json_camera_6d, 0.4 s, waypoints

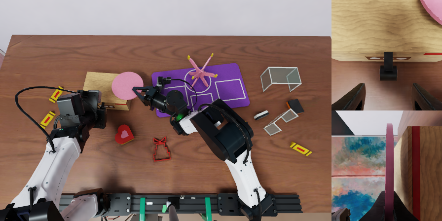R -115 -81 766, -87 -45 20, 2 38 92, 5. L -250 2 736, 4 -29 96, 100 8 -2, 44. Camera 793, 1 -35 -94
{"right": {"position": [-0.115, -0.081, 0.766], "rotation": [0.492, -0.808, 0.325, 0.017, 0.382, 0.924], "gripper": 0.005}, "left": {"position": [-0.250, 0.002, 0.736], "rotation": [0.070, -0.954, -0.291, 0.997, 0.079, -0.017], "gripper": 0.044}}

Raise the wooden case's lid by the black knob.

{"right": {"position": [-0.006, -0.131, 0.692], "rotation": [0.791, -0.564, 0.238, 0.009, 0.399, 0.917], "gripper": 0.000}, "left": {"position": [-0.249, -0.006, 0.765], "rotation": [0.066, -0.956, -0.286, 0.997, 0.074, -0.019], "gripper": 0.045}}
